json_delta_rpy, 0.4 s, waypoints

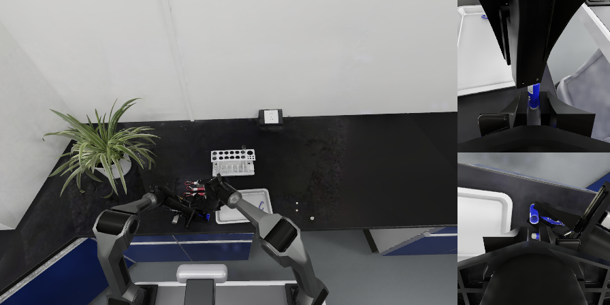R 305 51 105, 6 23 -97, -23 95 21, 14. L 294 71 46, -16 -74 -65, -98 17 6, 12. Camera -56 -58 921, 63 2 -77, 0 -100 -3

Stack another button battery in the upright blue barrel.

{"right": {"position": {"x": 70.6, "y": -148.2, "z": -14.6}, "rotation": {"roll": -3.2, "pitch": -6.3, "yaw": -24.1}, "grip": 0.18}, "left": {"position": {"x": -0.1, "y": 0.1, "z": -0.3}, "grip": 0.00}}
